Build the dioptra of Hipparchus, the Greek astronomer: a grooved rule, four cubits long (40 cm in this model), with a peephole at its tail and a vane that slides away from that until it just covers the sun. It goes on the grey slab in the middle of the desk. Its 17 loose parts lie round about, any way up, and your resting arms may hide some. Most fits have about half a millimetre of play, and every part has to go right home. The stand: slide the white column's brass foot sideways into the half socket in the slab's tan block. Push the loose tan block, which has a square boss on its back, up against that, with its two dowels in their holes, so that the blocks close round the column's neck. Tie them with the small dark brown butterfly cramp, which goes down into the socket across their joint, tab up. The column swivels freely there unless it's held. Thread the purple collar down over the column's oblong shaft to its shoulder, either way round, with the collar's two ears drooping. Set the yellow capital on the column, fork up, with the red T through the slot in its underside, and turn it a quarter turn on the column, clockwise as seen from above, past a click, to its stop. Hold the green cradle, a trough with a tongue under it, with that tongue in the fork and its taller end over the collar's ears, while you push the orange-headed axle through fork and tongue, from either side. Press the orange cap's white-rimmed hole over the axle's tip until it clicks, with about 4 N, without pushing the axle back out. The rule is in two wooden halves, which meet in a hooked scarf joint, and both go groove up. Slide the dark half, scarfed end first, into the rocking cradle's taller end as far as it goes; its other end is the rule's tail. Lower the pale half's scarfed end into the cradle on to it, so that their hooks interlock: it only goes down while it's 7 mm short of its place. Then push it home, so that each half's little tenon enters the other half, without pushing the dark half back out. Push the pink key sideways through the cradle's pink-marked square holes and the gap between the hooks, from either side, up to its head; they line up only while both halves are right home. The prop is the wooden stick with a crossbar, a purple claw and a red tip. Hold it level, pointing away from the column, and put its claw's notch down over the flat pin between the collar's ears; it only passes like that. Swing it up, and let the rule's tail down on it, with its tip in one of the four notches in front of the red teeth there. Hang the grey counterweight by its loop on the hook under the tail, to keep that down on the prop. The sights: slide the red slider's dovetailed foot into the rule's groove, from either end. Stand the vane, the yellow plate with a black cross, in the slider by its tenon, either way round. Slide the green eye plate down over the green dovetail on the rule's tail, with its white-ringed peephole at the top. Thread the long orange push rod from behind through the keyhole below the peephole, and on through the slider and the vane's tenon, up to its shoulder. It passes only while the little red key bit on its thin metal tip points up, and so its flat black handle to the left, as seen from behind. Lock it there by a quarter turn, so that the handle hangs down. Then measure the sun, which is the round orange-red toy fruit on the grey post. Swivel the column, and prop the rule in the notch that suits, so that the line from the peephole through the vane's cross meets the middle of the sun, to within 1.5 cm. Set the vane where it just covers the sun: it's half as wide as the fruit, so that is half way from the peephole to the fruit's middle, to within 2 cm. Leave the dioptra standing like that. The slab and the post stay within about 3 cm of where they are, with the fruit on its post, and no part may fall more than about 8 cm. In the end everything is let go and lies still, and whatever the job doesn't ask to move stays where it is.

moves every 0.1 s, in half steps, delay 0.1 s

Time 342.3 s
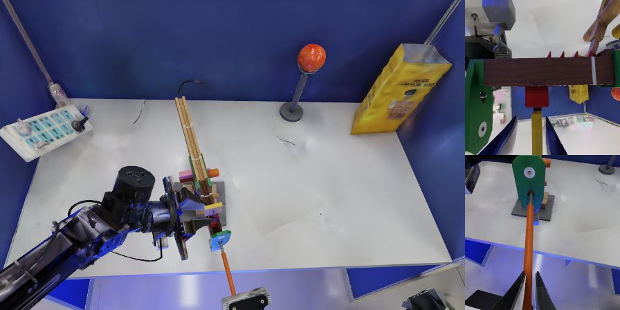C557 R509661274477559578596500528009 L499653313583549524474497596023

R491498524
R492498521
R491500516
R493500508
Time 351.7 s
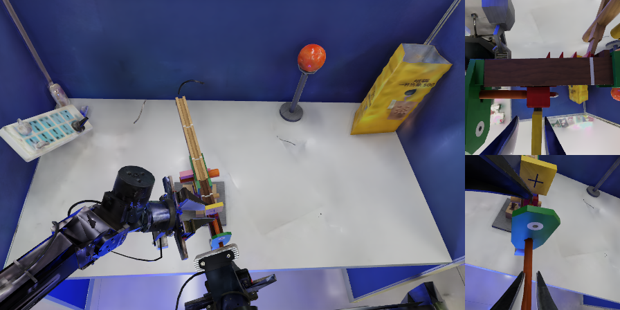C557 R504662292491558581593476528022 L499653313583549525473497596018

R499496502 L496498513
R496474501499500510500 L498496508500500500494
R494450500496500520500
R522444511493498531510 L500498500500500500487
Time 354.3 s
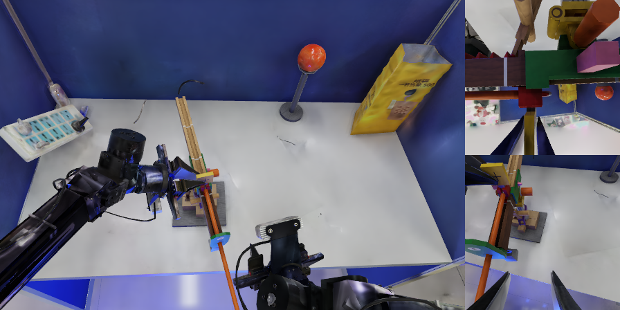C557 R520651297469562572594510532039 L494652332583549526473495596008

L495498515
L494498515
L497498512
L498498506
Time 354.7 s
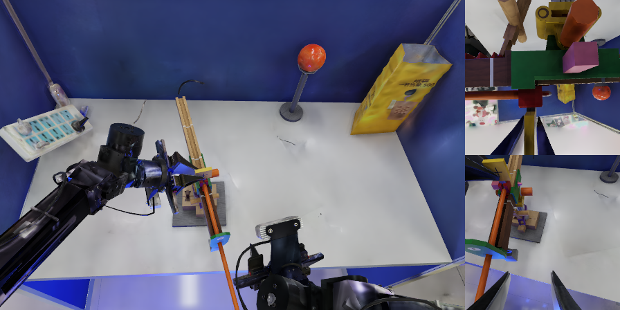C557 R520651297469562572594510532039 L493652335583549526473495596008

hold
hold
hold
R504502549493496517500 L493498525
R509506597485492531500 L485496550501502502492
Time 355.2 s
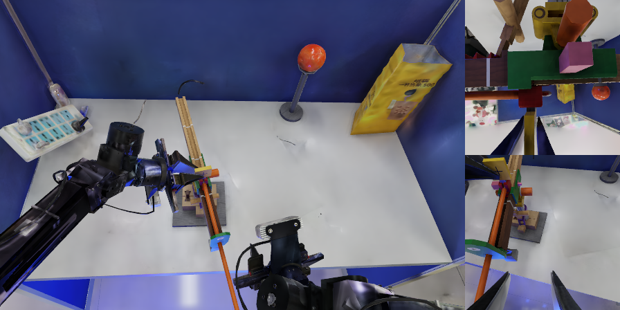C557 R522651301469562572595513529039 L493652337583549525473496596008

R496502613483482543507 L480496567
R484502610483474545507 L481496563
R481502607482472547506 L482496561
R480500609484474547500 L482496561
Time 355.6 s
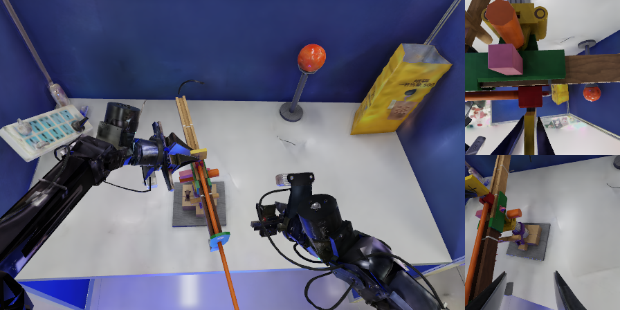C557 R525654325451561562587541528046 L489651350583550526473495596008

R474496609485474552500 L481496563
R467494611484476554500 L482496561
R456496608482478555500 L482496559
R448496606481480557500 L485498558
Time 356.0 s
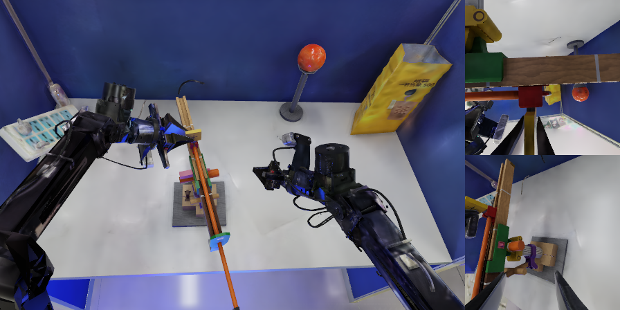C557 R522656348429551549568568527047 L485651363583550526473494596008

R443498602481480559500 L482498559
R441498599481480559500 L482496561
R441496599479480558500 L483496558500502500492
R442496598479480558500 L484496556
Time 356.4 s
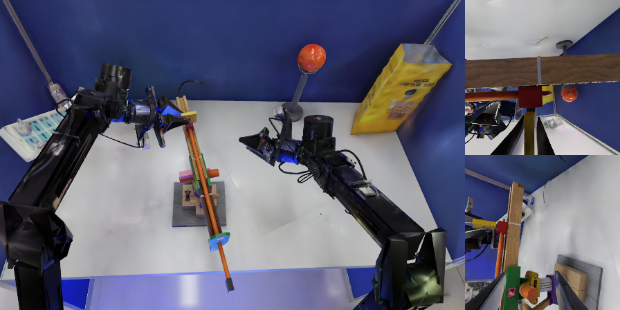C557 R512660370412530537539590519047 L482650376582550527473494596008

R438494590480482554500 L491498531
R436494583481482551500 L496500505
R422488560486484542500 L502496494
R411490540488486532500 L504496495
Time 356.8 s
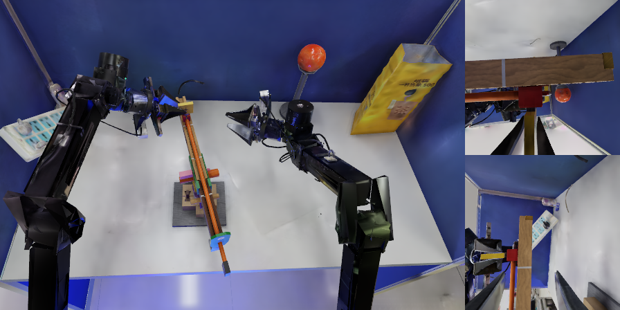C557 R502662389405506529509599507047 L480651380582550526473494596008

R402486521493488523500 L504498495
R403490517495492517500 L504498495
R439492507497496510500 L504498495
R478494498 L503498497
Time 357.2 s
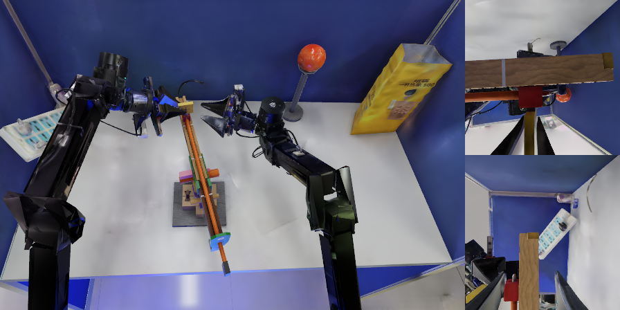C557 R484663393403497525498600502047 L480650380582550526473494596008

R499488496 L503498497
R504490499
R501490496
R498490493
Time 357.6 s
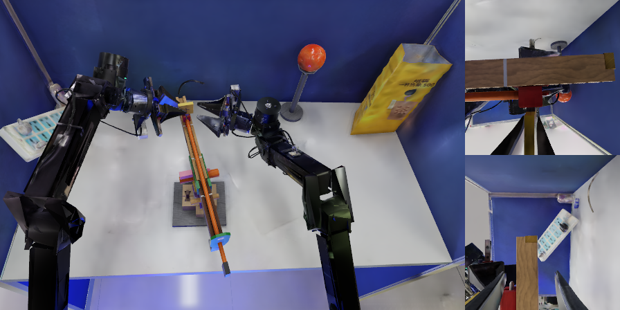C557 R485662393403497526497600502047 L480650380583550526474494596008

R498492493
R498494493
R497496495
R499496498
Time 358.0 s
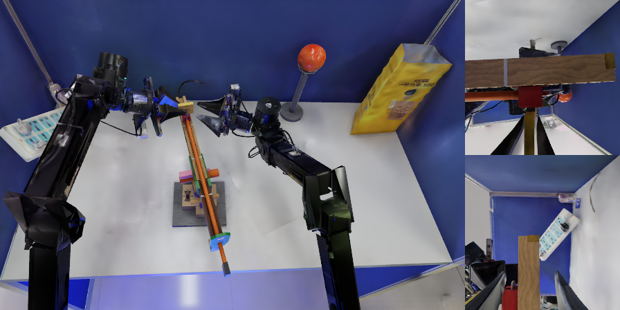C557 R485662393403496525497600503047 L480650380583550526474494596008

R499496498
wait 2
L500500500500500500516
L502500501500500500516
R480500504 L499502502500500500513
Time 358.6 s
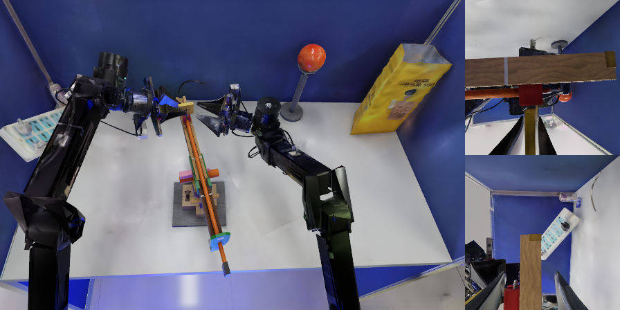C557 R485661393403496525497600503047 L481650380583549525474494596021

R457500510 L497506503
R446506513 L484498497
R447520516494500500500 L471490491
R463520518494502498500 L457484483499500502500
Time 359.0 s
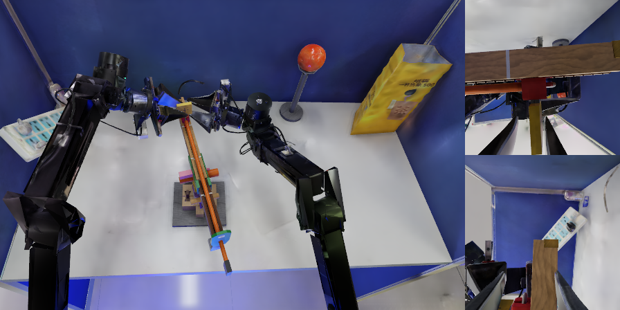C557 R476659394403495522496600505047 L479650379583550525474495597023

R473516515494502498500 L454478474502504501500
R486514511496504499472 L453482467502506501500
R496516507496504499473 L454486464499508502500
R500516506496502499484 L443488454499512502500
